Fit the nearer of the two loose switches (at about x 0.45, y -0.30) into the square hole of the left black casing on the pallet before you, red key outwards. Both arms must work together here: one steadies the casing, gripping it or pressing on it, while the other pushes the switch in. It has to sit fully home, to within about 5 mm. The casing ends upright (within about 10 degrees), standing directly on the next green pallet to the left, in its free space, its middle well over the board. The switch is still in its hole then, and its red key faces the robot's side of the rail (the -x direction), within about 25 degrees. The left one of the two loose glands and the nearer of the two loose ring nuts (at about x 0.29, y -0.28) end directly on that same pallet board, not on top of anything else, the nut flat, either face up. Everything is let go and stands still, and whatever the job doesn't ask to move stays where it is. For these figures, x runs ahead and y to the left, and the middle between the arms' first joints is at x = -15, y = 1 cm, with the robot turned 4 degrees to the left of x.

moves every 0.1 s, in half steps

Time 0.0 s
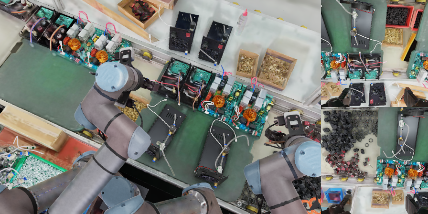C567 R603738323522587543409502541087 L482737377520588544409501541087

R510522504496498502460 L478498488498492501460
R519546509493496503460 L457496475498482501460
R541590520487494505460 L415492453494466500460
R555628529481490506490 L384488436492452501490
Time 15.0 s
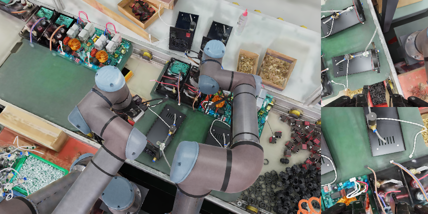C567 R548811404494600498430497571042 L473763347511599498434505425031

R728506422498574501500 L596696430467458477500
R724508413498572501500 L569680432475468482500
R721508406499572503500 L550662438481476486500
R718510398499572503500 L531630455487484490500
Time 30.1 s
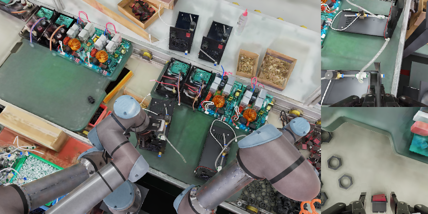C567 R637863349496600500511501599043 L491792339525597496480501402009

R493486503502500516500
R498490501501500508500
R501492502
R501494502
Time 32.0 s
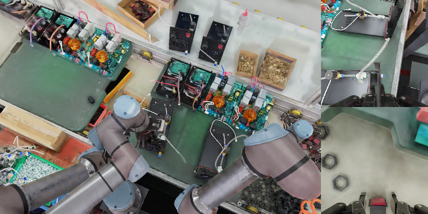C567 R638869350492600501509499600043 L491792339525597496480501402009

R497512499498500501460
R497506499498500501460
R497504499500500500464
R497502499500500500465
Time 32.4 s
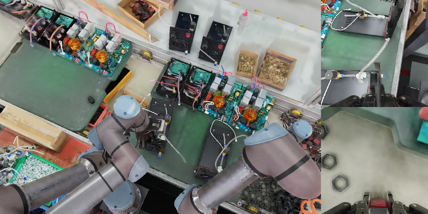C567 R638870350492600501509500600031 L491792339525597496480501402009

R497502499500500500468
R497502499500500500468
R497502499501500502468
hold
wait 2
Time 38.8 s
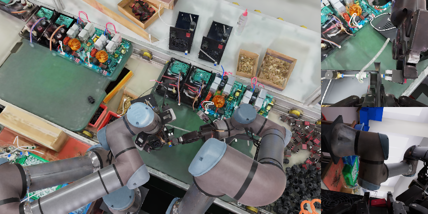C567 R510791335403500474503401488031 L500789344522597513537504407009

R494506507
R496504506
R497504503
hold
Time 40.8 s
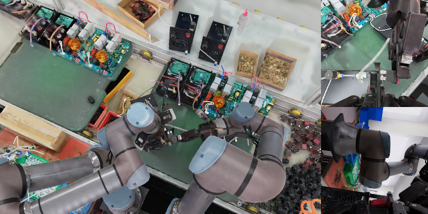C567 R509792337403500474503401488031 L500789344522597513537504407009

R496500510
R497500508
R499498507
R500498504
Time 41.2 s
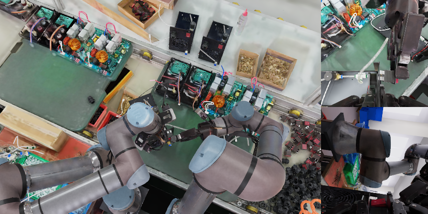C567 R509792338403500474503401488031 L500789344522597513537504407009

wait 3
R498500501498498501490
hold
R497500503496496500490
R498498505495496498490
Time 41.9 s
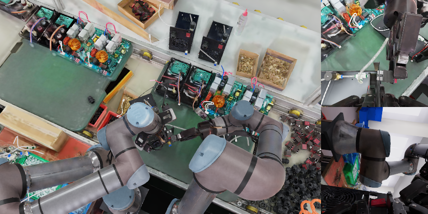C567 R509792338404500473503401489031 L500789344522597513537504407009

R499498503496496500490
hold
hold
hold
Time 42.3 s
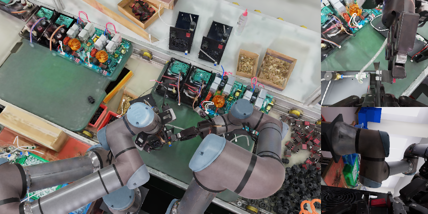C567 R509792339404500472503400491031 L500789344522597513537504407009

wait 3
R499500503497498499490
R498502505495496498490
R498500512490492496490
R497498519485488495490
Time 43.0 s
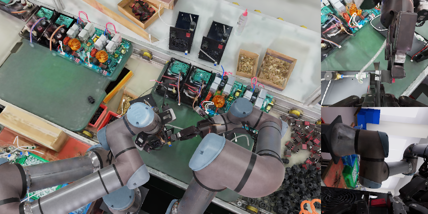C567 R508792339404500470502400493031 L500789344522597513537504407009

R497498519484486494490
R497498519482486494490
R497498514488490496490
R498500512490492498490
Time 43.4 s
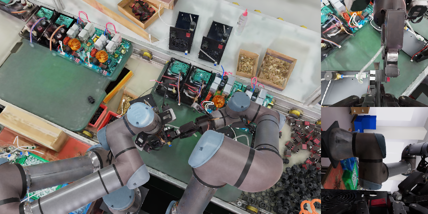C567 R508792341406500465501400500031 L500789344522597513537504407009

R499500507495496498514
R500500504497498499508
R499502503499498498508
R501502502500500500508
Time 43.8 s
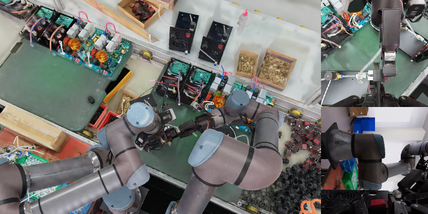C567 R508792342407499464500400502035 L500789344522597513537504407009

R504502490
R508502477500502500500
R508502473
R509500475
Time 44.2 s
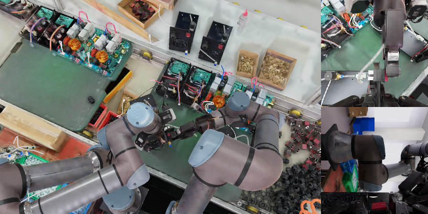C567 R509792340407499464500400502039 L500789344522597513537504407009

R507498480
R505498487
R501498493502502499468
R501500497502502499468
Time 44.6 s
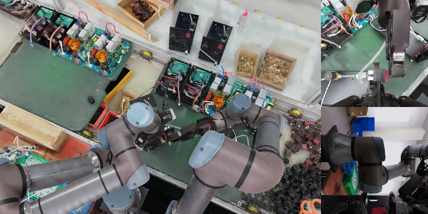C567 R509792338407499464500400502039 L500789344522597513537504407009

R499500503502502499468
R498500505
R495500513500500500483
R493500520
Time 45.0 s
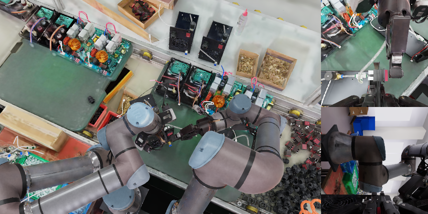C567 R509792339406500465500400501007 L500789344522597513537504407009

R492500523
R491500521
R494500516
R495500513
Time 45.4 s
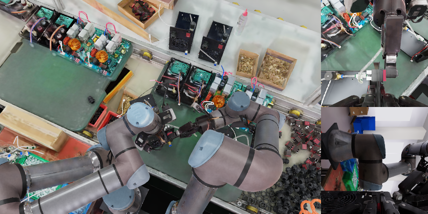C567 R508792341406500465500400501007 L500789344522597513537504407009

R497500508
R498502505
R498502505
hold
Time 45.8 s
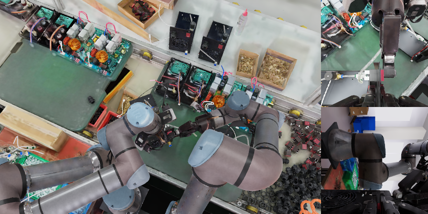C567 R508792342406500465500400501007 L500789344522597513537504407009

hold
hold
hold
hold
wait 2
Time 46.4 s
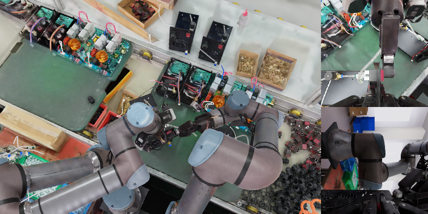C567 R508792342407499464500400502007 L500789344522597513537504407009

R513498490502502499535
R525496481502502499535
R556486490502502499535
R586476499502500499535
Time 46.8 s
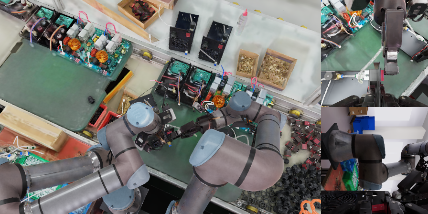C567 R511792341406499465500400502030 L500789344522597513537504407009

R630466515498504496520 L481500506502502499490
R666458530494506492505 L462498512502504499490
R699474525484522476500 L425496523502506499490
R720492514475536461500 L396494530500508500490
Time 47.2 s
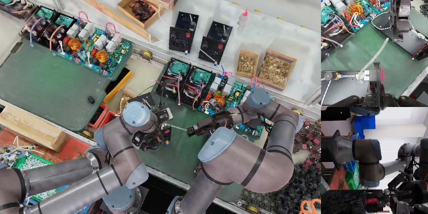C567 R528788344405502468496400504042 L496789346523597513536504407009

R732516496464552446500 L358492540500510500490
R737534481458564431500 L329490547500512500490
R740546472453572424500 L304486554500514500490
R741554465449576419500 L286486559500516500490
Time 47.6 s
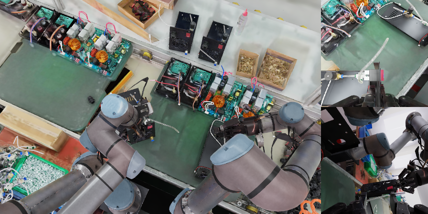C567 R556791343404524489474406524042 L477788351523597512531504405009

R742558462448580418500 L274484562500518500490
R744560461448580416500 L269484564501520497490
R743560459448582416500 L265486565501522497490
R745560459447582414500 L263488566501524497490
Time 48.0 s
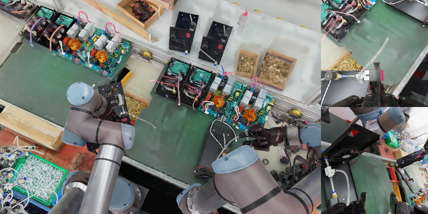C567 R585799339418556510457427554042 L450787359524597509523504403009

R732578458445586410500 L262490569501528497490
R719594454442588407500 L263492571502530499490
R675632453440592404500 L263494575502534499490
R636662452440594402500 L263496577500538500490
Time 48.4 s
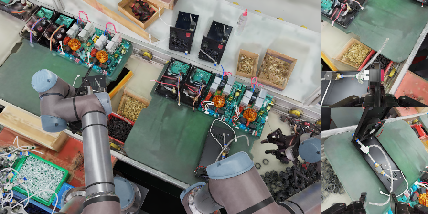C567 R608809335445582516458456579042 L426785367525597507513504401009

R589692454443592405500 L264500579500542500490
R553710456446588408500 L265502581499544498490
R529716466461568427500 L266504582499548498490
R514718472471550447500 L266506584499550498490
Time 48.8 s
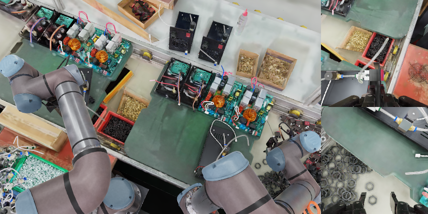C567 R619833330485599506480491598042 L398785377526597503496504400009

R506692482484532466500 L267508586500552500490
R501670487492518482500 L269508585500554500490
R499636492496510491500 L278508582500552500490
R498610494498504494500 L289508577500550500490
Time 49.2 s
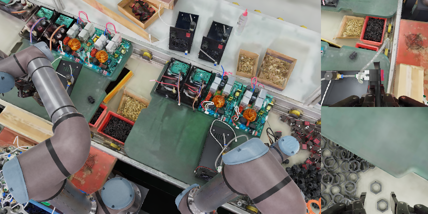C567 R620857328499600501493499600042 L368786389526597496471504404009

R498574494 L316516568500544500490
R498546496 L342524557499538498490
R498524496 L381544543499528498490
R499510498 L415560531499520498490
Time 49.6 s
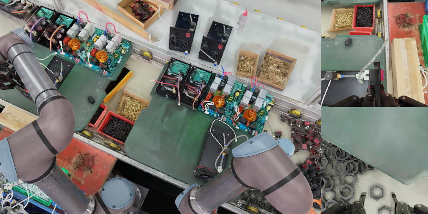C567 R620864328500600500493500600042 L348788396525596492456504410009

R499504498 L447576518500512500490
L470584510500506500490
L484576504
L494568500
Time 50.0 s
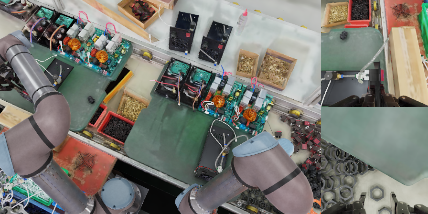C567 R620865328500600500493500600042 L343796398525596491453504412009

L497552499
L499540498
L499530498
L499524498
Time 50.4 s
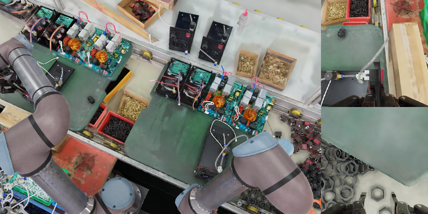C567 R620865328500600500493500600042 L343802398525596491453504412009

L499516498
L499512498
L499508498
L499504498
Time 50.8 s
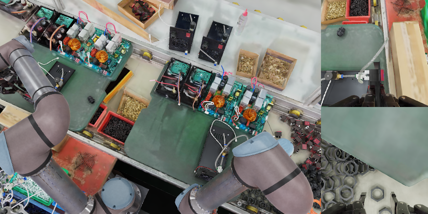C567 R620865328500600500493500600042 L343804398525596491453504412009

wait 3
R502516499 L499504498
R501530497 L500506500
R501542497 L500506500
R499550498 L500506500
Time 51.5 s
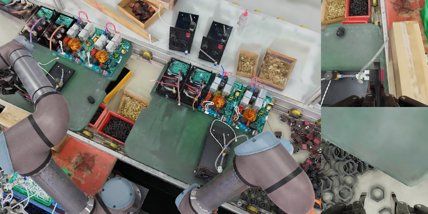C567 R620867328501600500493500600042 L343804398525596491453504412009

R497544497 L500506500
R497536499 L501506502
R497524499499500503493 L501504502
R497516499499500503493 L501504502
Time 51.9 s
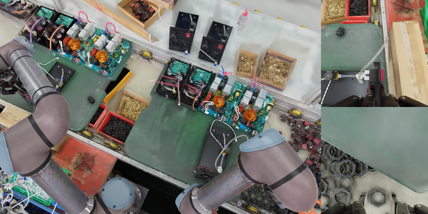C567 R620871328501600500493500600042 L343805398525596491453504412009

R497508499501500502460 L501504502
R499504498500500500460 L501504502
R499502498500500500464 L501504502
R499502498500500500466 L501504502
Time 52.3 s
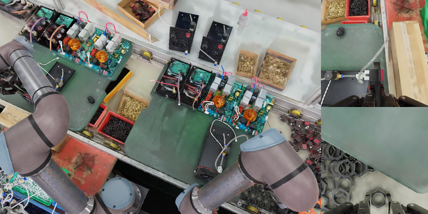C567 R620872328500600500493500600026 L343805398525596491453504412009

R497502499500500500474 L501504502
R497502499500500500474 L500504500
R497502499500500500474 L501504502
L501504502
L501504502
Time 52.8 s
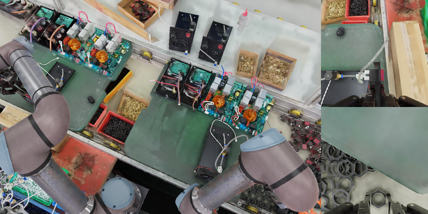C567 R620872328500600501493499600026 L343805398525596491453504412009

L501504502
R499476498
R497450499 L501502502
R497406499 L501500502
R499368503
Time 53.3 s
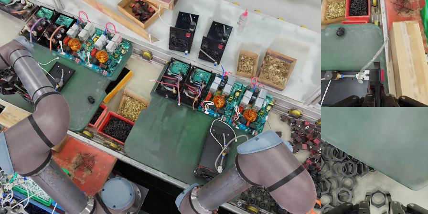C567 R620869328500600500493500600026 L343805398525596491453504412009

R496332506 L500500500500500500524
R494306511 L500500500500500500524
R486284519 L500500500500500500524
R480268526 L501500502500500500524
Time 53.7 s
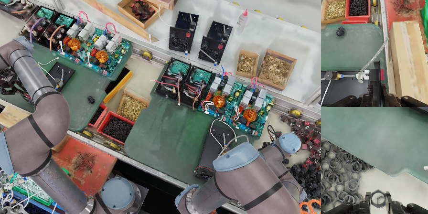C567 R619849328500600500493500600026 L343805398525596491453504412016

R456272546500496500490 L501472502500500500517
R435280568500492500490 L501442502
R401322600500484500490 L500404500
R373362627500478500490 L500372500
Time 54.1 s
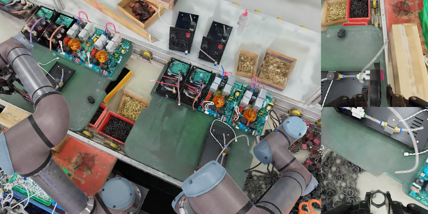C567 R612820337500600500490500600026 L343800398525596491453504412033

R349408647500472500490 L500370500
R336442662500470500490 L500380500
R328466669500468500490 L500412500
R322480672500468500490 L500442500
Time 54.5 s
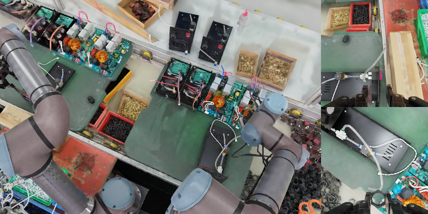C567 R594812355500600500478500598026 L343786398525596491453504412033

R319488673500466500490 L500466500
R316490672500466500490 L500480500
R309494666500466500490 L500490500
R304494660500466500490
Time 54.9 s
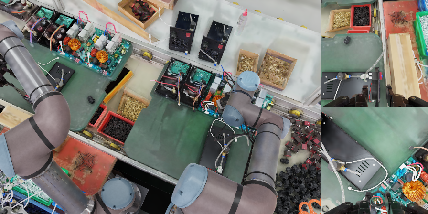C567 R573811376500600500465500594026 L343782398525596491453504412033

R294496646500466500490
R288498636500466500490 L500504500
R279500620500466500490 L500506500
R271500606500464500490 L500506500
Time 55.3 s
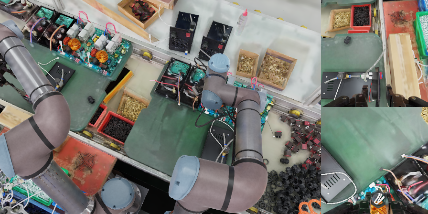C567 R548810393500600500452500588026 L343782398525596491453504412033

R265502587500466500490 L502506499
R259504572500466500490 L502504499
R256506554500466500490
R252506538500468500490
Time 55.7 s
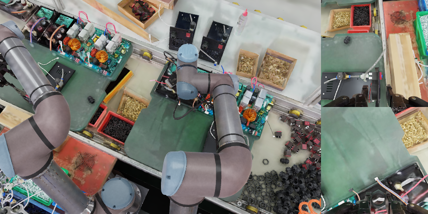C567 R520811402500600500440500580026 L343783398525596491453504412033

R250508520500468500490
R249510505500468500490
R249510490500470500490
R249512479500470500490
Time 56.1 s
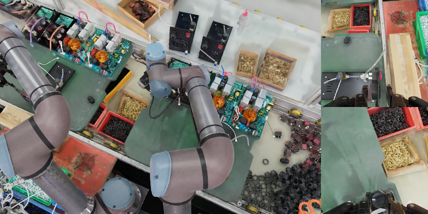C567 R490812404500600500430500571026 L343783398525596491453504412033

R250512472500472500490
R250512468500472500490
R251512465500472500490
R251512463500472500490
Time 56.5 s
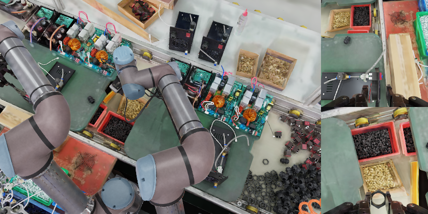C567 R460814401500600500422500562026 L343783398525596491453504412033

R251512463500472500490
R251512463500472500490
R253518464500472500490
R258524464499472498490
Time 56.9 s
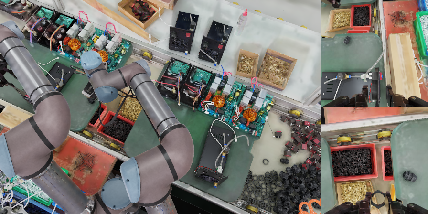C567 R431815397500600500415500553026 L343783398525596491453504412033

R287550467499478498490
R319574471499482498490
R363604477500488500490
R397626482500492500490
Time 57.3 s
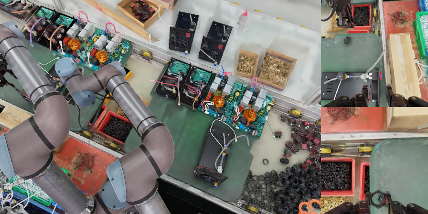C567 R410821394500600500411500546026 L343783398525596491453504412033

R427638487
R446642490
R463624494
R474606496
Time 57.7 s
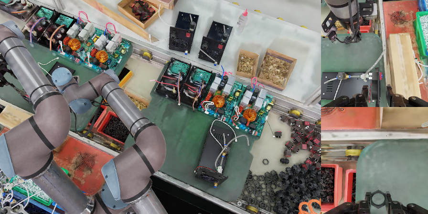C567 R401838393500600500410500544026 L343783398525596491453504412033

R485582495
R492564497
R497542497500500500514
R497528499500500500513
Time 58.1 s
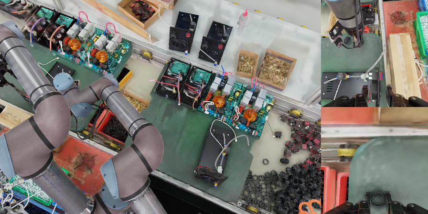C567 R400848392500600500410500544026 L343783398525596491453504412033

R499516498500500500513
R499508498500500500513
R499504498500500500507
hold
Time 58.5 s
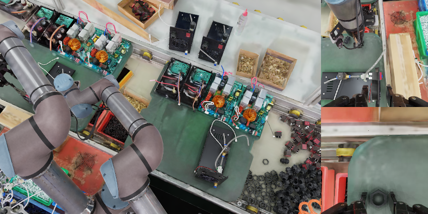C567 R399849392500600500410500544039 L343783398525596491453504412033

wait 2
R499478498
R500456500
R507418501
R514380503
R542350508
